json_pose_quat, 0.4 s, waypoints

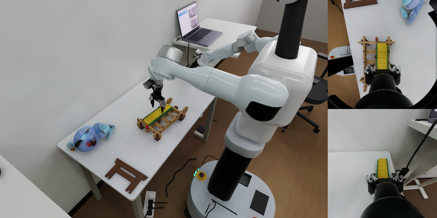R 689 -576 31, 70 -5 -71, -6 -100 1, 82. L 551 36 106, 0 0 -100, 99 -15 0, 73. Camera -2 800 962, 41 -62 -67, -84 -55 0
{"right": {"position": [0.689, -0.576, 0.031], "rotation": [0.015, 0.924, -0.028, 0.382], "gripper": 0.082}, "left": {"position": [0.551, 0.036, 0.106], "rotation": [0.001, -0.758, -0.653, -0.001], "gripper": 0.073}}

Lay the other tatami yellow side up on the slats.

{"right": {"position": [0.697, -0.572, 0.020], "rotation": [0.013, 0.924, -0.028, 0.382]}, "left": {"position": [0.551, 0.035, 0.138], "gripper": 0.074}}
